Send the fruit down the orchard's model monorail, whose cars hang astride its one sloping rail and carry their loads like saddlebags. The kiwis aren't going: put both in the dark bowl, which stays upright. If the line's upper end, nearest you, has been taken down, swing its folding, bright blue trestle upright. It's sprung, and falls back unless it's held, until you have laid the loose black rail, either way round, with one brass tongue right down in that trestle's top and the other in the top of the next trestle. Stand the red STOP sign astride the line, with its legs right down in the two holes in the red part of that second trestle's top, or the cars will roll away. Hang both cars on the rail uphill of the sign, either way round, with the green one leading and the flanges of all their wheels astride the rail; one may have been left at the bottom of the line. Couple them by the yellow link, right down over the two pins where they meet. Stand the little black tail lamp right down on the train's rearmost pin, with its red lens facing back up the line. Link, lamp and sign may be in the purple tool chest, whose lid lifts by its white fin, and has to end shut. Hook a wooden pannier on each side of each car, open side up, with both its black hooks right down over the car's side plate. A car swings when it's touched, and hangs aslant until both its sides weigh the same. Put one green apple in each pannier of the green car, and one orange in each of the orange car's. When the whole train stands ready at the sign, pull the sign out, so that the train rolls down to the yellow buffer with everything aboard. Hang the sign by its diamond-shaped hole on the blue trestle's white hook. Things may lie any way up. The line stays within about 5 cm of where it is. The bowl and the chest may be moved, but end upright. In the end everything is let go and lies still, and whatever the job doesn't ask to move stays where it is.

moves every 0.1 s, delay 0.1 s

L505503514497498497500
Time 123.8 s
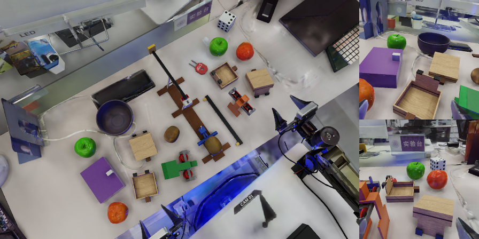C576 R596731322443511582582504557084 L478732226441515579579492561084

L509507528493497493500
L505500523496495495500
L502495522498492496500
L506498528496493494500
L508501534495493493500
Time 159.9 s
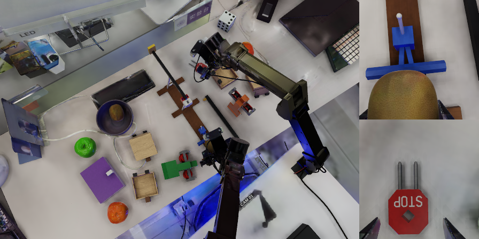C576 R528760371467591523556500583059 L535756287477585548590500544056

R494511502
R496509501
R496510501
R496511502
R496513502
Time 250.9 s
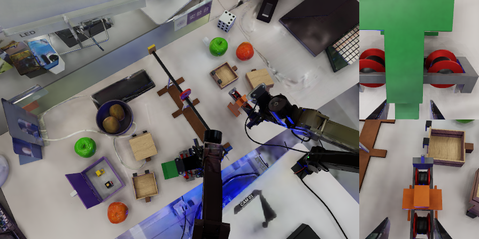C576 R565733320453575547574505567040 L516761268475597494476500597041

R502489511507503500500 L499503500
R501489511507504500500 L499502500500500500460
R502489511507504501500 L499501500500500500460
R502489511507504501500 L500501500500500500473
R502489511507503501500 L500501499500500500479
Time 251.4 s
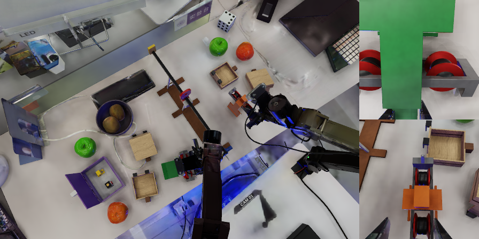C576 R565733320453575547574505567040 L516762269475597494475500597022

R502489511507504500500 L500501499500500500479
R502489511507504501500 L500501499499500500479
R502489511507504501500
R502489511507503501500
R502489511507503501500
R502489511507504501500
R502489511508504500500
R502489511508504500500
R502489512507504501500
R502489512507504501500
R502489511507504501500
R501489511507503501500
R501489511507503501500
R501489511507503501500
R502489512508504501500
R502489512508504500500
R502489511507504501500
R502489511507504501500
R502489511507504501500
R502489511507504501500
R502489511507504501500
R502489511507503501500
R502489512507504501500
R501489511507504500500
R501489511507504500500
R502488511507504501500
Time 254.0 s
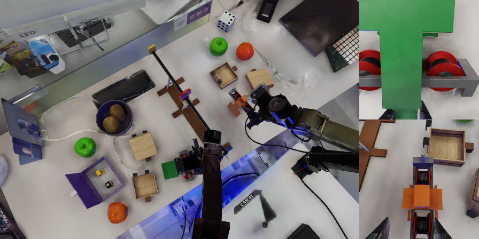C576 R565733320453575546574505567040 L516762269475597494475500597022

R502488512507504501500
R502488512507504501500
R502489511507503501500
R502489511507503501500
R502489511507504501500 L500486500
R502489511508504500500 L500471500501500499490
R502489511508504500500 L501459506505500495490
R502489511507504501500 L502453512509499491490
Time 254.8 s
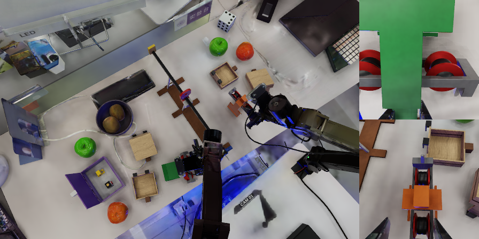C576 R565733320453575547574505567040 L517758267478597491475504597022

R502489512507504501500 L501460512509499491490
R502489512507504501500 L503462512510499489490
R502489511507503500500 L505460515512498485490
R502489511507503500500 L503467514511499489490
R502489511507504501500 L503466514511499489490
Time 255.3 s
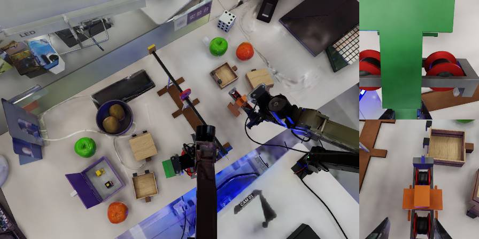C576 R565733319453575547574505567040 L518742272497600501471498596022

R502489511507504501500 L505462515511499486490
R502489511507504501500 L505468514511499489490
R502489511507503501500 L504467513511499489490
R502489511507503500500 L505461516513499486490
R502489511507504500500 L506467514511499488490
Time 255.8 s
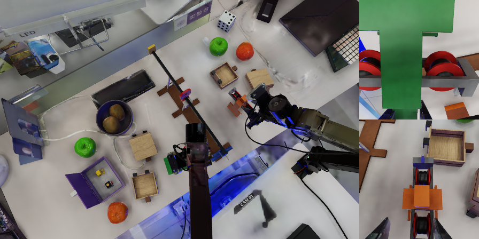C576 R565733320453575547574505567040 L520731275516598510467496594022

R502489511508504500500 L505466513512499488490
R502489511507504501500 L506461514513499485490
R502489512507504501500 L507465514512499488490
R502489512507504501500 L505463514512499488490
R501489511507503501500 L506459515513498485490
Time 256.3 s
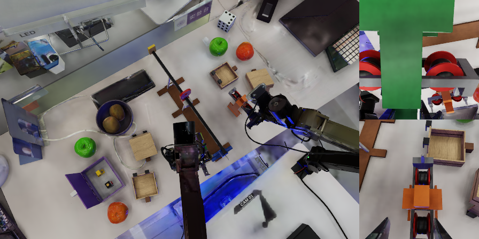C576 R565733320453575547574505567039 L522719280534592521463492593022

R501489511507503501500 L508453519515498480490
R501489511508504501500 L508454521515498480490
R502489511508504501500 L508456522514498479490
R502489512507504501500 L508457522514498478490
R502488512507504501500 L506459525514498478490
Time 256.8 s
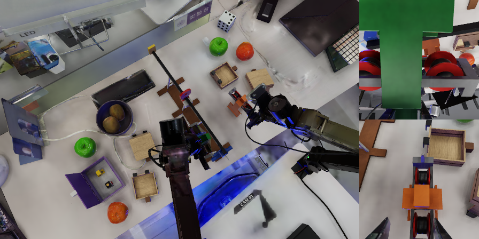C576 R565733319453575547574505567039 L524704287556575535456491589022

R501488511507504501500 L505459527515498478490
R501488511507503500500 L502465531514498478490
R502488512507503501500 L500469533514498477490
R502489511507504501500 L497479534511499480490
R502489511507504500500 L496484530510500483490
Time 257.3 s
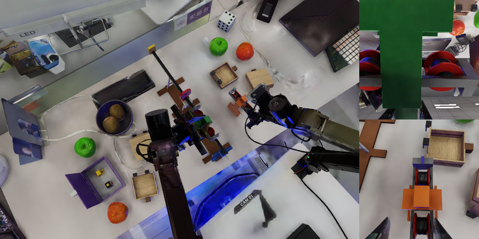C576 R565733320453575547574505567039 L523697300573550547447497585022

R502489511507504500500 L496487525508501486490
R502489511507503500500 L497484519508501489490
R502489511507503501500 L500482511508502492490
R502489511507504501500 L501481508509502493490
R502489511507504501500 L501481508509502494490
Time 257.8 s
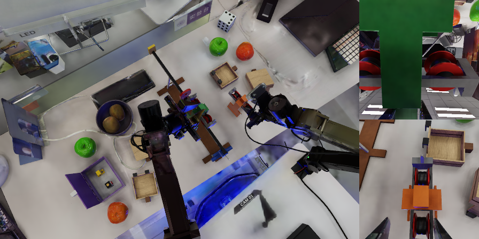C576 R565733320453575547575505566039 L520700309578538550444505583022

R502489511507504501500 L500483509508502494490
R501489511507503501500 L501483507508502495490
R501489511507503500500 L501482506508503495490
R502489511508504500500 L501481506508503495490
R502489511508504501500 L501482506508503495490
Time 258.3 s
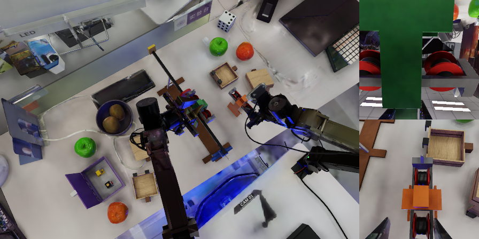C576 R565733320453575547575505567039 L519701313579533552443508582022

R502489511507504501500 L501481504508503496490
R502488512507504501500 L503479501508503497490
R502488512507504501500 L503479499508503498490
R501488511507503501500 L504479498508503499490
R501488511507503501500 L504479498508503499490
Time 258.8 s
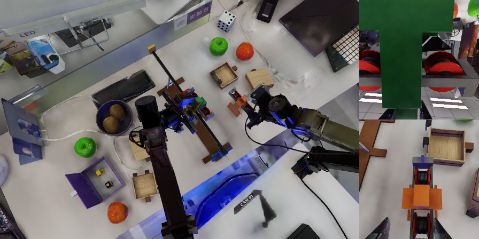C576 R565733319453575547574505567039 L518701315580531552443510582022

R501488511507504501500 L504480498508503499490
R501488511508504501500 L504480498508503499490
R502488512508504501500 L504479498508503499490
R502488512507504501500 L504479498508503499490
R502488512507504501500 L504479498508503499490
R501489511507503501500 L504479498508503499490
R501489511507503500500 L504479498508503499490
R501488511507504501500 L504479498508503499490
R502488511507504501500 L503481497506503499490
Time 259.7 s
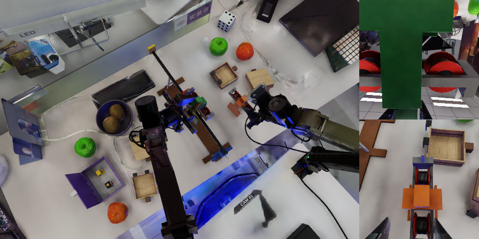C576 R565733320453575547574505567039 L519701316580529552444508582022

R502488511507504501500 L502486497504502499490
R502488511507503501500 L501493498
R502489511507503500500 L501498499
R502489511507504500500 L500498499
R502489511507504500500 L500498499
R502489511507504501500 L501497499
R502489511507504501500 L500498500
R502489511507503501500 L500498500
R502489511507503501500 L501497499
R501489511507504501500 L500498499
R502489512508504501500 L500498499
R502488512508504501500 L500498500
R501488511507503501500 L500497499
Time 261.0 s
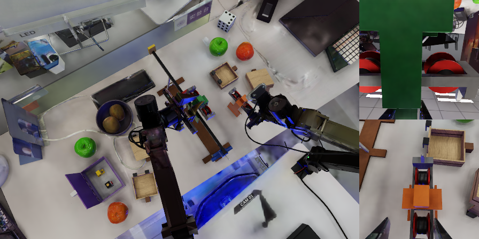C576 R565733320453575547574505567039 L519697315582526551445506584022

R501488511507504501500 L500497499
R501488511507504501500 L500498499
R502488512507504501500 L500507500502500499490
R502488512507504501500 L499516500503500498490
R501488511507503500500 L498520501504500497490
R501488511507503500500 L497518501505500497490
R502489511507504501500 L497516500505500497490
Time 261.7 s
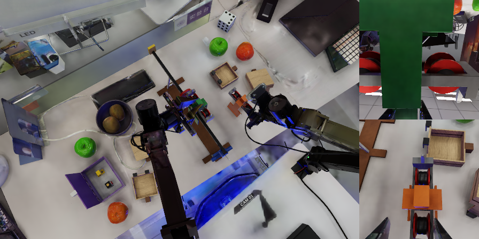C576 R565733320453575547574505567039 L519705315582524552445507583022

R502489511507504501500 L497516500505500497490
R502489511507504500500 L498508501504500498490
R502489511507503500500 L498507501504500498490
R502489511507504501500 L499508500504500498490
R502489511507504501500 L498511500503500498490
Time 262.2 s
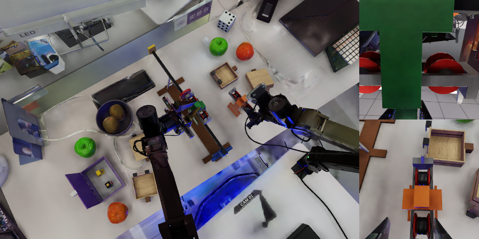C576 R565733320453575547574505567039 L518713315583518553445506584022

R502489511507504501500 L498505501503500499490
R502489511507503501500 L498504501
R502489511507503501500 L499507501
R502489511507504501500 L499510501501499499490
R502489511508504500500 L498511501
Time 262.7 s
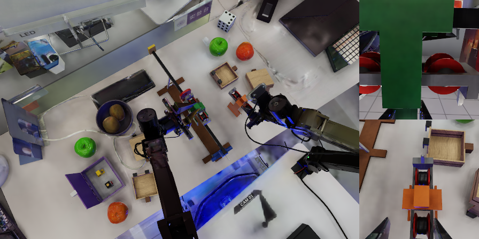C576 R565733320453575547574505567039 L518715314583515553446505584022

R502489511508504500500 L498510502
R502489511507504501500 L498508502502500499490
R502489512507504501500 L498507501
R502489512507504501500 L499505501
R502489511507503501500 L498502501
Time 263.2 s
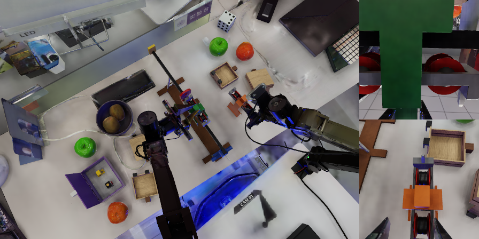C576 R565733319453575547574505567039 L518719314584513554446505584022

R502489511507503501500 L499502501
R502489511507504500500 L499502501
R502489511507504500500 L499502502
R502489511507504501500 L499502502
R502489511507504501500 L499502501
R501489511507503501500 L499502501
R502489511507503501500 L499502502
R502489511507504501500 L499502502
R501489511508504501500 L499502501
R501489512508504500500 L499502501
R501489512507504501500 L499502502
R502488512507504501500 L499502501
R502488512507504501500 L499502501
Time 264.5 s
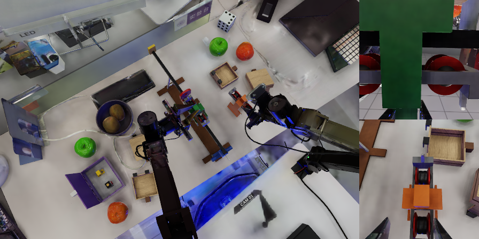C576 R565733320453575547574505567039 L518719314584512553446505584022

R501488511507503501500 L499502502
R501488511508503501500 L499502502
R501488511508504501500 L499502501
R502488511507504501500 L499502501
R502488512507504501500 L499502501
R502488512507504501500 L499502502
R502488511507503501500 L499502502
R501488511507503501500 L499502501
R502488511507504501500 L499501501
R502488511508504501500 L499502501
R502488511508504500500 L500502502498499503490
R502489511507504500500 L500502503497499505490
R502489512507504501500 L500503504496499507490
R502489512507504500500 L500506504495499508490
R502489511507503501500 L502508504494499508490
R502489511507503501500 L502508503494499508490
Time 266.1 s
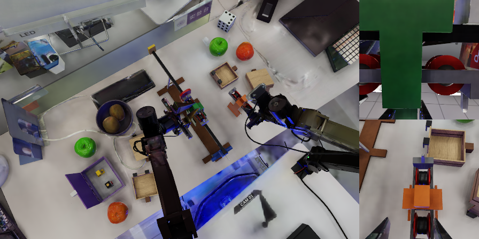C576 R565733319453575547574505567039 L518718315582521553445505584022

R502489511507504501500 L501506502496499506490
R502489512508504500500 L500505500498499504490
R501489511507504500500 L499505501
R501489511507504501500 L499504501
R502488512507504501500 L499503501
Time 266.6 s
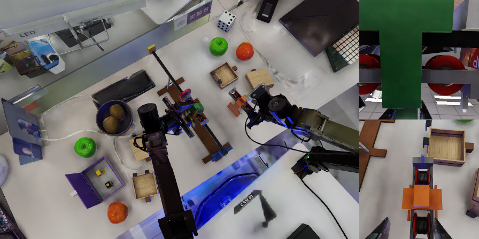C576 R565733320453575547574505567039 L518719316581527552445505583022

R502488512507504501500 L500503501
R502488511507503501500 L500503501
R502488511507503501500 L500503501
R502488511508504501500 L499503501
R502489511508504500500 L499503501
R502489511507504501500 L500503501
R502489511507504501500 L499503501
R502489511507504501500 L499503501
R502489511507504501500 L499503501
R502489512507504501500 L499503501
R502489512507504500500 L500503501
R501489511507503500500 L500502501
R501489511507503501500
R502489511507504501500
R502489511507504501500
R502488511507504501500
R502489511507503501500
R502489511507503501500
